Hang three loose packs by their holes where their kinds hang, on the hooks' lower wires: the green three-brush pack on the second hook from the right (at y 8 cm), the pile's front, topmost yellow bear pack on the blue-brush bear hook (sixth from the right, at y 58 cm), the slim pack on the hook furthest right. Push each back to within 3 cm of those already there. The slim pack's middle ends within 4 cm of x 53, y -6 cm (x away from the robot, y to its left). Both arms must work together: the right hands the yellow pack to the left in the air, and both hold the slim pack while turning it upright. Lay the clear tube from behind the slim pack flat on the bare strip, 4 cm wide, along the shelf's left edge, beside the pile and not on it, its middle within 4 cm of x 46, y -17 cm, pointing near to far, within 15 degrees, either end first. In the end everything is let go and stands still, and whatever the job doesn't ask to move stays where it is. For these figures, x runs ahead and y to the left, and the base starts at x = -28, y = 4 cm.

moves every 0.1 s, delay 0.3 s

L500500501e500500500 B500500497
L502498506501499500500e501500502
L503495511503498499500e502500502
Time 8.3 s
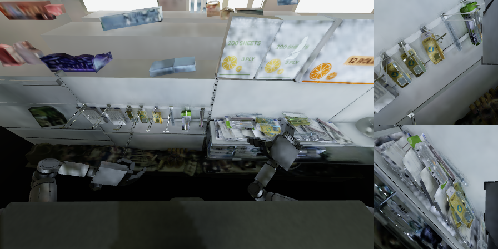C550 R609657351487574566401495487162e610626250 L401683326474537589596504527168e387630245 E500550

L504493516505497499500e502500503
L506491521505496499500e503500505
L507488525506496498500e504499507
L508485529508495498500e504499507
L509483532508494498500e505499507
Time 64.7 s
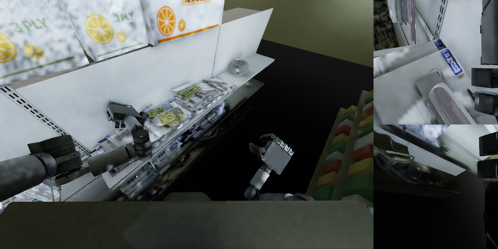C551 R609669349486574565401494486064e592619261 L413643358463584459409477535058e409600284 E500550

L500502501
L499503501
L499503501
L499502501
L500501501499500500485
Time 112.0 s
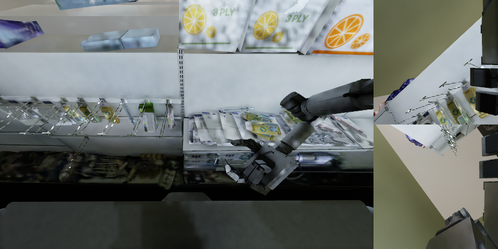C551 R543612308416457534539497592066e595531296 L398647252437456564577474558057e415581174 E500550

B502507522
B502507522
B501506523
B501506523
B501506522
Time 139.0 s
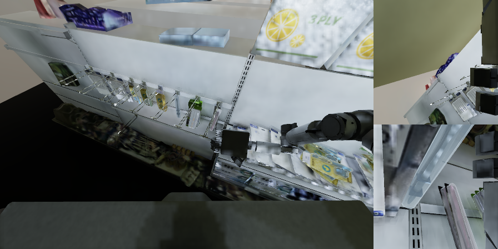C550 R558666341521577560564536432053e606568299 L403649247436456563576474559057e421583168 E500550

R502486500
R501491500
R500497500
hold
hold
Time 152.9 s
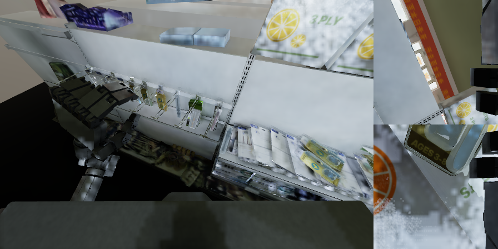C550 R681531316532529590508594466039e664529238 L458569319553521582488406532057e410627241 E500550

R492482509503499494500e495492507
R480466518507498488500e490485514
R464452528511496482500e484479522
R444443537514492479500e477477531
R419441544516487478500e470477540
R393446547518482479500e463481548
R368455542520476483500e456488554
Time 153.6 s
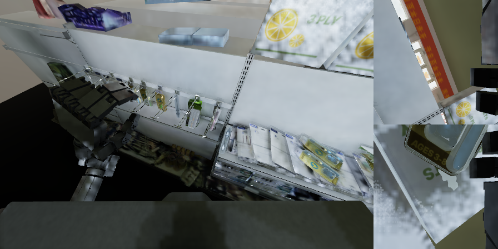C550 R669514325532509594529594481039e659524245 L458569319553521582488406532057e410627241 E500550

R350470532520470488500e450498558
R342483514520465495500e446509558
R343495494517462504500e441520556
R357501474513461512500e438528549
R380502459508461520500e439537541
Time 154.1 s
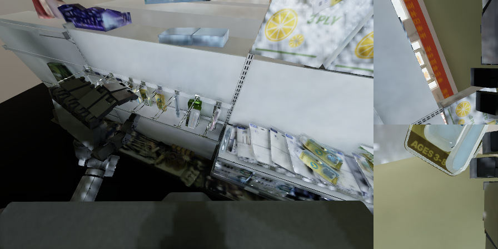C550 R603488344488466593551578535039e636518271 L458569319553521582488406532058e410627241 E500550

R408500452503463526500e441542532
R438496453499467530500e442542522
R467491460495472532500e445540512
R487490471492477532500e451536504
R500492481491482529500e459532499
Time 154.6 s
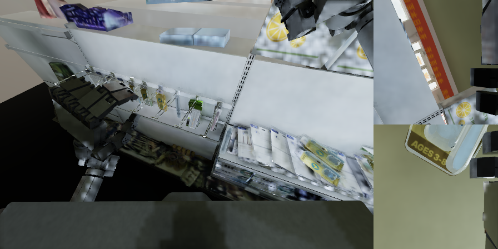C550 R540485325452436560484574566039e605535293 L458569319553521582488406532058e410627241 E500550

R508494491491486524500e468526496
R510497497492491518500e478519496
R507499499495495511500e489512497
R501501499498498503500e496503498
hold
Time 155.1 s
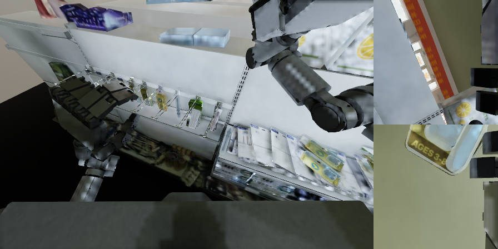C550 R538479314471423557428557541039e584551295 L458569319553521582488406532058e410627241 E500550

hold
hold
hold
R499502503499500500500e499501500
R495509512495502500500e498508500
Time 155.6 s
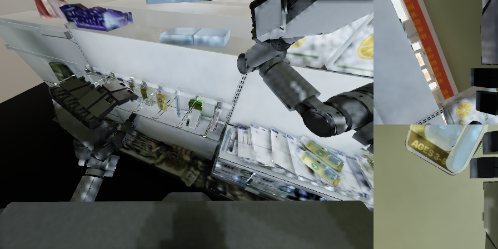C550 R538480313474423558424553536039e581555294 L458569319553521582488406532058e410627241 E500550

R490519523490505500500e500520500
R483531530486506499500e499529499
R478542536482508498500e498537497
R474552538480510497500e499544494
R470563536479512496500e497548489
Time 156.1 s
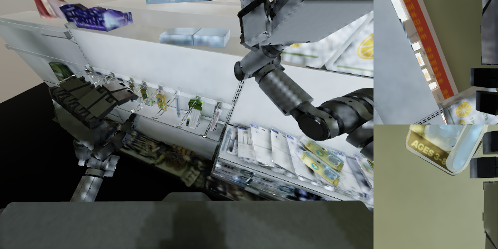C550 R536485321478430568426557535039e581561294 L458569319553521582488406532058e410627241 E500550

R468573530477513494500e498551483
R466578522477513493500e500553478
R466580510479513492500e497550472
R466580501479513490500e499548467
R468574490481512489500e500543464
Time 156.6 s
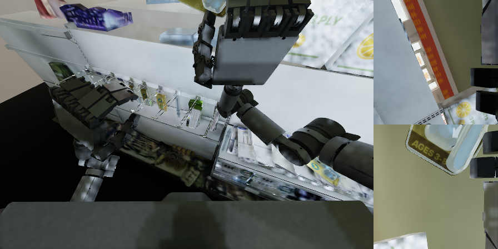C550 R521513338491459591436572526039e580582289 L458569319553521582488406532058e410627241 E500550

R472569481483511489500e500538462
R475560475485509489500e499532461
R479548472488507490500e499526462
R483538472490507491500e499520466
R487528476492505493500e499514472
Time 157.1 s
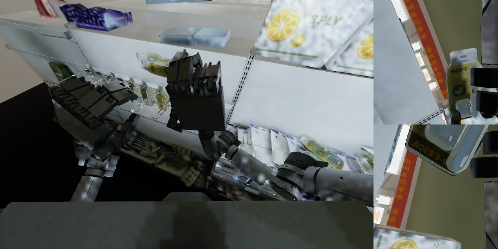C550 R503557335513496599459591509039e579607270 L458569319553521582488406532058e410627241 E500550

R490518481495503495500e499509479
R495510488497502497500e500505487
R498503495e501502496
hold
hold
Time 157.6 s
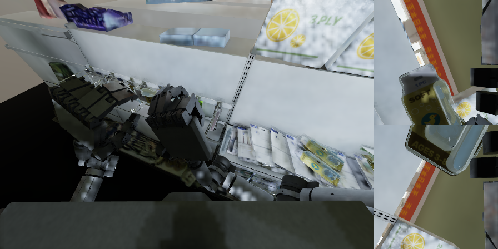C550 R496572323524507597473596499039e578616255 L458569319553521582488406532058e410627241 E500550

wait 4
L500500501501499500500e500500501
L501501503502497499500e502499501
L503501507503495498500e504499501
L504500510505492497500e505498501
L504500510506490497500e506498501
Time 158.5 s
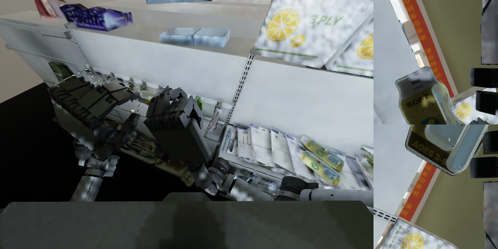C550 R495572322524508597473596499039e578616254 L458569319552520583488406531058e410627241 E500550

L505501510506488497500e507498500
L506501510506488496500e507498500
L505500509506488496500e507497501
L505500507506488497500e507498501
L504501505505489497500e506498500
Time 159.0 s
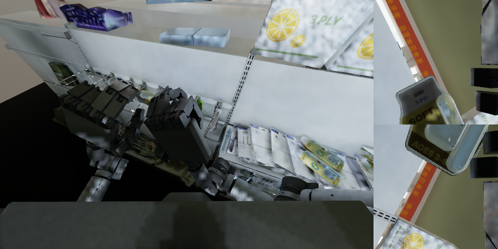C550 R495572322524508597473596499039e578616254 L460570324536509593478404517058e413626241 E500550

L504501503504491497500e505498500
L503500502503493498500e504498500
L502500501502496499500e502499500
Le501500500
hold
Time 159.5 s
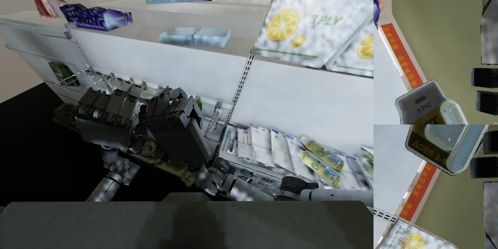C550 R495572322524508597473596499039e578616254 L462570327518498598471404503057e416625241 E500550

hold
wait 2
L501499502500499500486
L503498503500499500486
L503498503
L503499503e513496500
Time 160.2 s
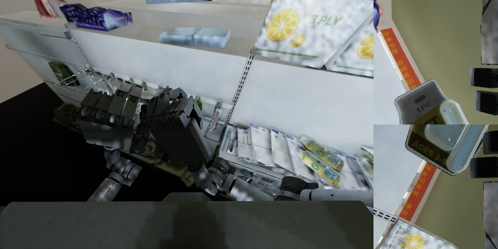C550 R495572322524508597473596499039e578616254 L463570327515496599470405501053e417625242 E500550

L503499503e514496499
L502498504499499500500
L502499503
L502499501500500500491
L501499501500500500491
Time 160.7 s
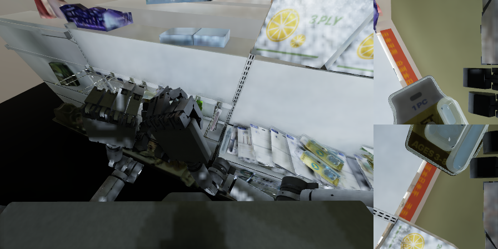C550 R495572322524508597473596499039e578616254 L465569329514496599470405500044e421623243 E500550

L501499502
L502498502
L502498501
L501499501
L501499502
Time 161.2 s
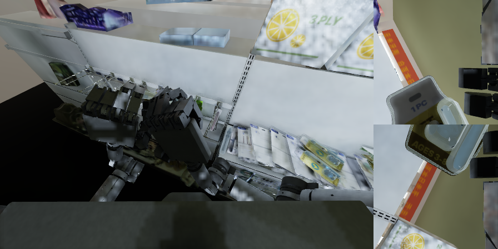C550 R495573322524508597473596499039e578616254 L465569330514497599470405501037e421623243 E500550

L502498502500500500492
L504497503500500500492
L503498502500500500482
L500499500500500500484
L500500500500500500494
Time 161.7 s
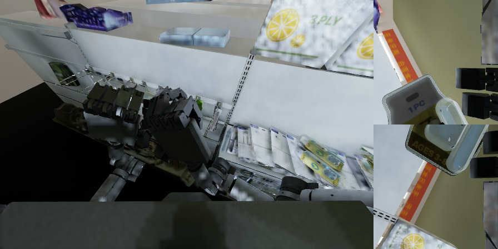C550 R495573322524508597473596499039e578616254 L466568331514497599470405501031e422623244 E500550

hold
hold
hold
hold
hold
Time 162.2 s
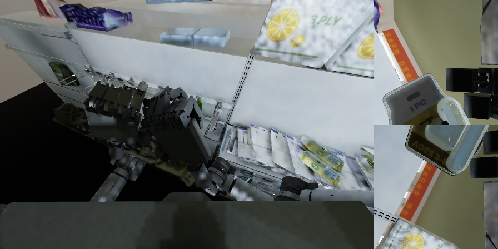C550 R495573322524508597473596499039e578616254 L466568332513497599470405502016e422622244 E500550

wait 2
R501501500500500500539
R502502499500500500539
R502502498500500500512
R502501498
R502501499
R501502499
R501502499
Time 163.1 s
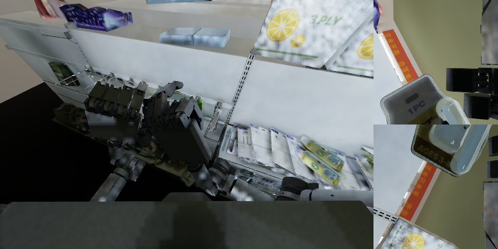C550 R496573322524508597473596499076e579617254 L466568332513497599470405501016e422622244 E500550

R502502499
R502501498
R501501498
R501502499
R502502499
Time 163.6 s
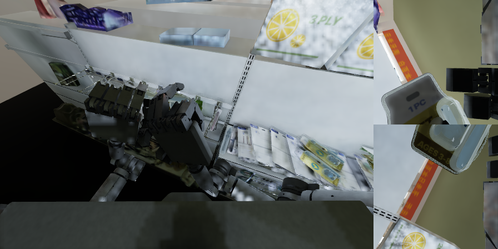C550 R496574321524508597473596499076e579617254 L466568331513497599470405501016e422622244 E500550

R502501499
hold
hold
hold
hold
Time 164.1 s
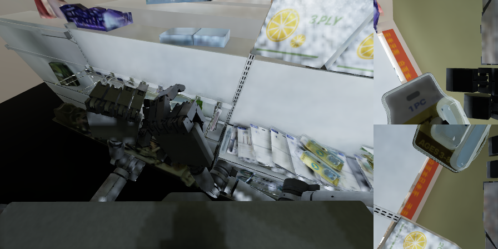C550 R497574320524508597473596499076e580618253 L466568331513497599470405501016e422622244 E500550

hold
R501499485e504504494
R503497457e511509484
R503498452e512510482
R502498476e506504491
R500500495
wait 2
